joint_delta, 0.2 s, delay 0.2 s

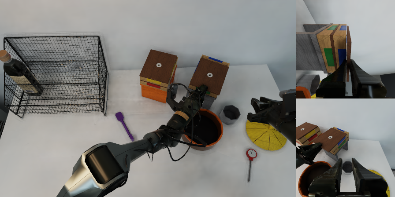R joints -28 58 -39 57 34 -71, 312 -338 246, 84 9 -53, 11 -99 0, 21. L joints -56 133 -90 -23 -43 -74, 414 -204 169, 76 -65 -1, 0 -1 100, 6. Camera 25 15 792, 50 -3 -87, -5 -100 0

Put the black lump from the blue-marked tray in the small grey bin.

R562575419334476771499 L543347615517528487494
